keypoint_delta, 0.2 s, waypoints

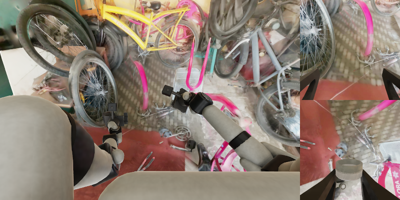R 122 568 515, -31 81 49, 42 -35 84, 32. L -197 683 551, 0 34 94, 100 1 0, 90. Base. Camera 1117, -1 72 69, 100 1 0

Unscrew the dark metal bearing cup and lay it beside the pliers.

R496528495515493519490517466 L500500500495500500504500500 B500500500
